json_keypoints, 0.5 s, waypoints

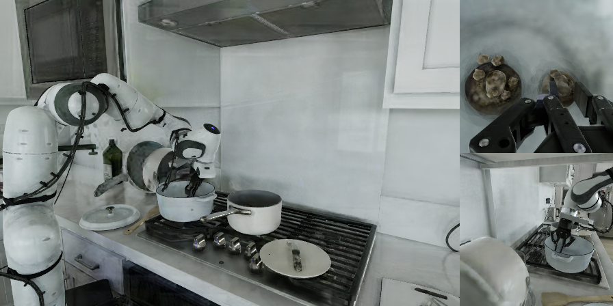R 545 232 108, -6 49 -87, 80 55 26, 23. Camera 72 -816 489, 53 83 -17, 84 -54 0
{"arm": {"points": [551.5, 172.6, 212.2, 527.5, 219.8, 102.3, 562.0, 243.4, 113.4]}}

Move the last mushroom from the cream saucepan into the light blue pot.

{"arm": {"points": [562.5, 104.3, 298.0, 547.7, 146.8, 184.7, 584.9, 166.6, 195.6]}}
